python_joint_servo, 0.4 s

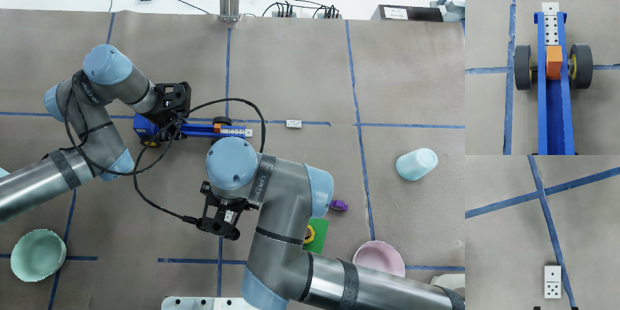R joints 21 -47 95 -96 104 -90, 341 -23 76, 0 0 -100, 28 96 0, 32. L joints -41 -131 -68 -132 -126 20, 549 115 42, 0 -35 -94, -100 1 -1, 33. Camera 195 -22 807, 35 0 -94, 2 -100 1
right.servo_j([0.367, -0.814, 1.656, -1.681, 1.818, -1.565])
right.gripper.move(0.032)
left.servo_j([-0.714, -2.293, -1.183, -2.296, -2.194, 0.342])
left.gripper.move(0.033)

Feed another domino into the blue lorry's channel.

right.servo_j([0.358, -0.821, 1.612, -1.627, 1.813, -1.558])
right.gripper.move(0.036)
left.gripper.move(0.000)
